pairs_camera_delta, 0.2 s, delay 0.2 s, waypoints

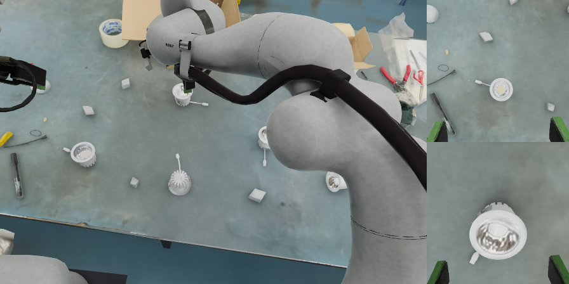R -95 -190 957, -6 50 87, -35 -82 45, 86. L -359 -111 566, -2 4 100, 100 9 2, 85. Camera 848, 7 -49 -87

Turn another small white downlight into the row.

R: position x=-4 y=+22 z=+38 rotation rx=+0.2 ry=-0.3 rz=+0.9 grip=-1
